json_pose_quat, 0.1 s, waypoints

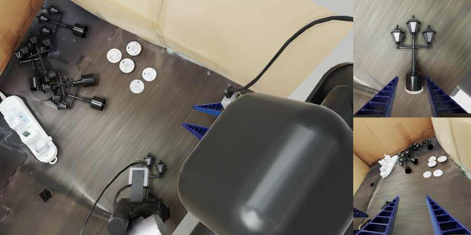R 218 -122 124, 89 27 -36, 12 -91 -39, 53. L 192 100 34, 18 -26 -95, -81 -58 0, 53. Camera 138 43 1121, 10 -14 -98, -80 -60 0
{"right": {"position": [0.218, -0.122, 0.124], "rotation": [0.202, -0.823, 0.058, -0.527], "gripper": 0.053}, "left": {"position": [0.192, 0.100, 0.034], "rotation": [0.075, 0.878, -0.451, 0.142], "gripper": 0.053}}

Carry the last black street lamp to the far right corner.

{"right": {"position": [0.218, -0.121, 0.125], "rotation": [0.202, -0.823, 0.057, -0.527], "gripper": 0.054}, "left": {"position": [0.188, 0.095, 0.019], "rotation": [0.067, 0.876, -0.456, 0.140]}}
